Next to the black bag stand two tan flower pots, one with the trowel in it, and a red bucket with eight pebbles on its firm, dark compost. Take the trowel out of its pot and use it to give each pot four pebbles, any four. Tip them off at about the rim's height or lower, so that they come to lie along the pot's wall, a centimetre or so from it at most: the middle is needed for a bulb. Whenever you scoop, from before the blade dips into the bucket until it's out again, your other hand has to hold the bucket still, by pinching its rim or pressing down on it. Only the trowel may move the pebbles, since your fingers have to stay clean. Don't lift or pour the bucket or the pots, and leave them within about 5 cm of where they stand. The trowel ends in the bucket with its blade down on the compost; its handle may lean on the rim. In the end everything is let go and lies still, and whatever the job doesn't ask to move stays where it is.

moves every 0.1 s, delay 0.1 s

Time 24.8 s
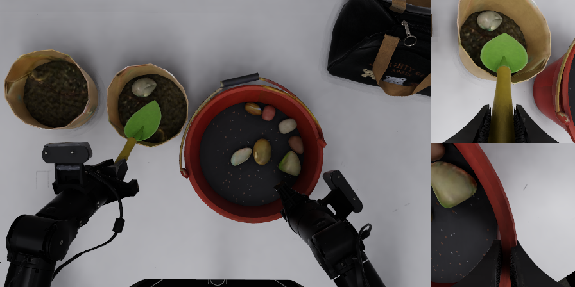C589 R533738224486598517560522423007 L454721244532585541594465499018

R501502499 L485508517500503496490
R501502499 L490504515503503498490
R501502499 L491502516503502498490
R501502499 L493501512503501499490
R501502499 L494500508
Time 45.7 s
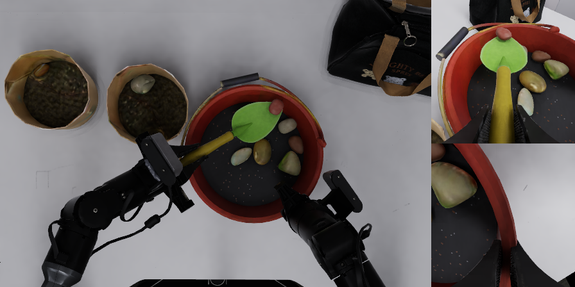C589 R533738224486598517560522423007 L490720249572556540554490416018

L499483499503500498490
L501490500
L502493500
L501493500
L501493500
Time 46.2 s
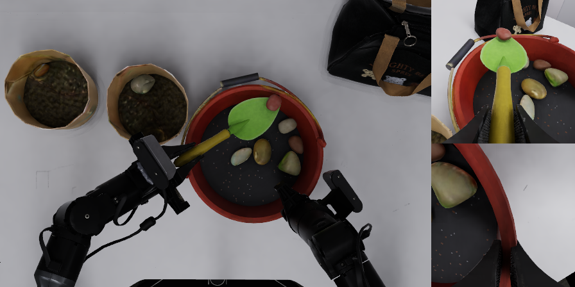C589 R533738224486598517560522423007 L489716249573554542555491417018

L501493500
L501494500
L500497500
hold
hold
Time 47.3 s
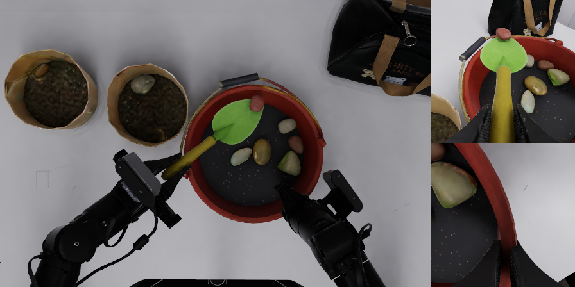C589 R533738224486598517561522424007 L482713244567553553566491426018

L462503492499475500490
L464502493499475500490
L466502493499476501490
L469502496500477501490
L479502499501483500490
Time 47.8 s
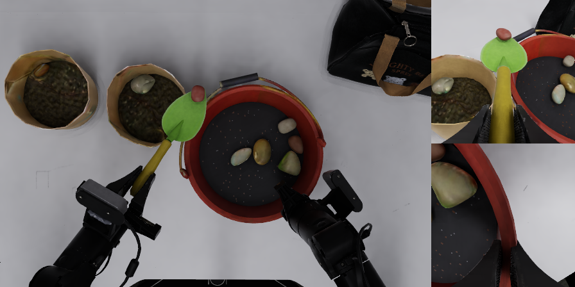C589 R533738224486598517561522424007 L467713240545555571588489453018

L482501500502485500490
L488499501502489500490
L484499502502486499490
L480500502502483499490
L476502503501479499490
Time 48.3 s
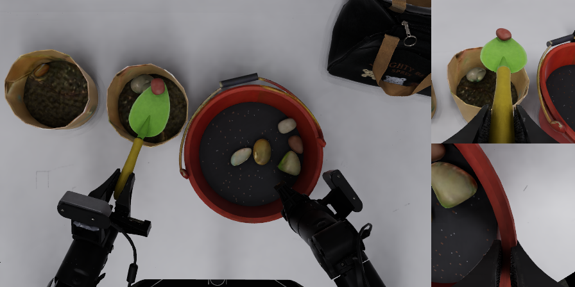C589 R533738224486598517561522424007 L459713239527555579596489475018

L475504505501478500490
L475504507501478500490
L475506509501478501490
L476508513500478501490
L476508516500478501490
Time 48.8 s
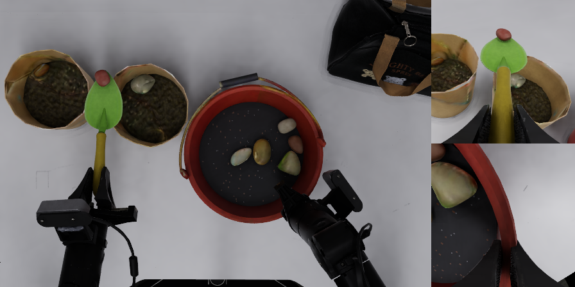C589 R533738224486598517561522424007 L447713241500554584599487508018

L476507518500478501490
L476507520500478501490
L477516521500480501490
L478525522499482501490
L485532519495490502490
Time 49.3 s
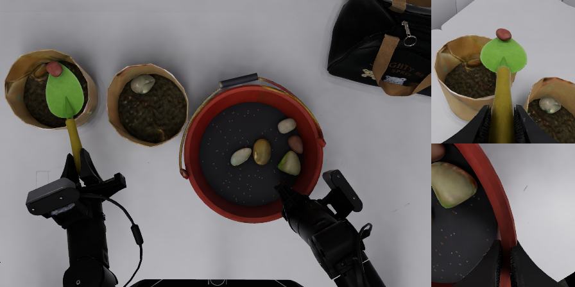C589 R533738224486598517561522424007 L438717248476555580591485538018

L492534516492496502490
L497525516485502503490
L500517518480505502490
L500512518477508503490
L498513516476508504490
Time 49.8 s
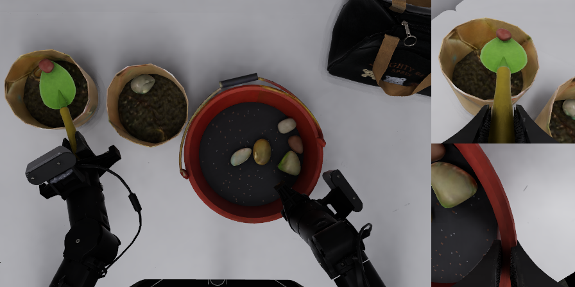C589 R533738224486598517561522424007 L434725255471566569589492545018

L495516515476509505490
L495518514475509505490
L497515509483507503490
L499511504490505502490
L497504497493504502490
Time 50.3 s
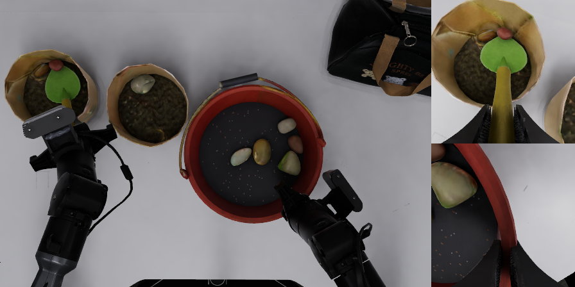C589 R533738224486598517561522424007 L432729261473583549592508538018

L496499493493505503490
L496495489493505503490
L495490487494504503490
L497485486499503503490
L499482487503502504490
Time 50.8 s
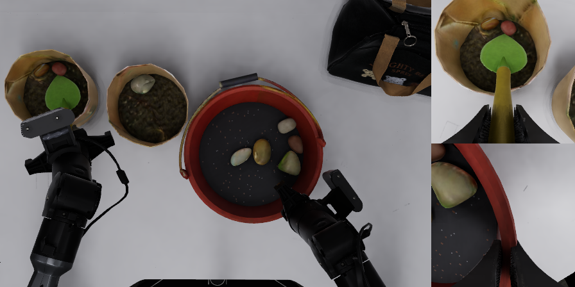C589 R533738224486598517561522424007 L432727257474586543594512533018

L499489492503501503490
L499497496501501503490
L499502499
L500503499
L500503499
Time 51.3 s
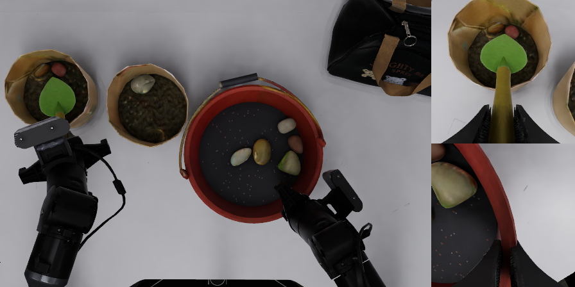C589 R533738224486598517561522424007 L431722254473585546594512533018

L500503500
L499503500
hold
hold
hold
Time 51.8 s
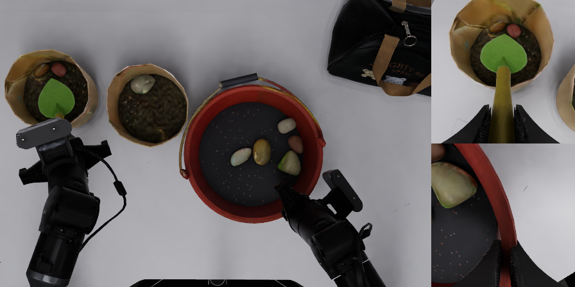C589 R533738224486598517561522424007 L431723254471584545594514532018

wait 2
L504507505497500503490
L507514509493500505490
L506513513494500505490
L503508514496499503490
L500503515499500502490
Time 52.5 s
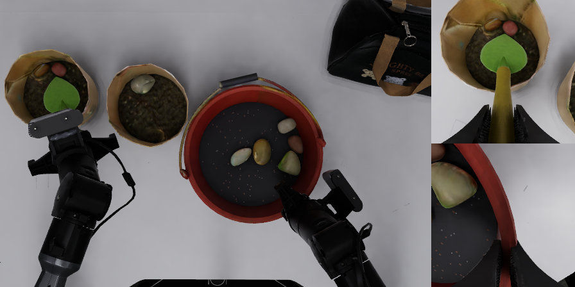C589 R533738224486598517561522424007 L433726257469585542593519531018

L500501516
L499501511
L499500509
L500498502
L499497495501501501490
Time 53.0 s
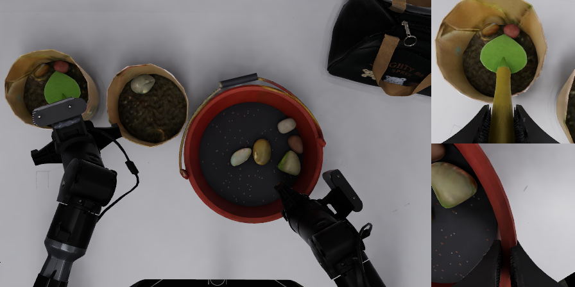C589 R533738225486598517561522424007 L433727260467585541593521531018

L499497492
L499496493
L501491492503500501490
L501486490505500501490
L501488493504500501490
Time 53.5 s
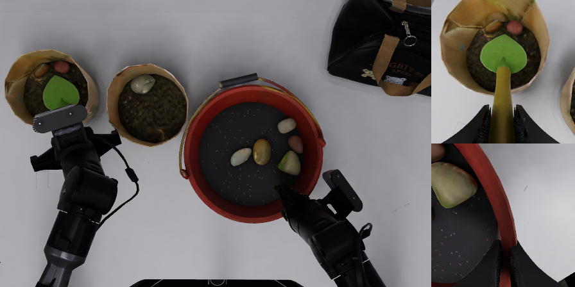C589 R533738225486598517561522424007 L433726257466584542593522531018

L500491497
L500496500
L500498500
L500498500
L500498500
L500498500
L500498500
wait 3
L497483489507500498490
L495468479513501496490
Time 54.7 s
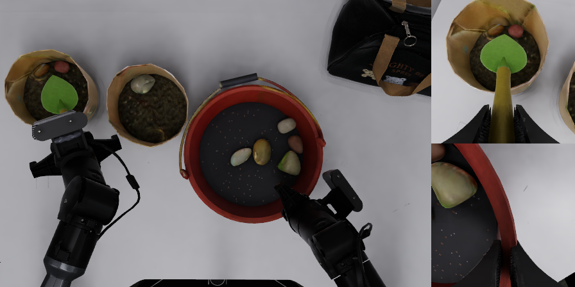C589 R533738225486598517561522424007 L433723256465583545592522531018

L495457472517502493490
L497455471518503491490
L510467471515503490490
L523478473511503489490
L524489480507503491490
